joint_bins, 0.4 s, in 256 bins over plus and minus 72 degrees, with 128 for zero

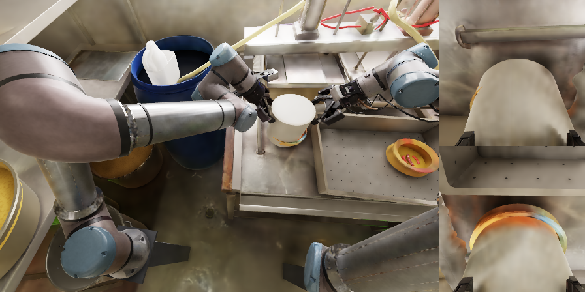R joints 73 -77 104 -104 -53 -110, 555 -236 150, 0 64 -77, -100 0 0, 88. L joints 48 -62 94 -151 -118 41, 551 -97 148, 0 -63 -77, 100 1 -1, 88. Camera 54 2 703, 50 14 -86, 15 -99 -7

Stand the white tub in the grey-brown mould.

126 126 122 137 128 126 254 127 126 123 135 128 127 255
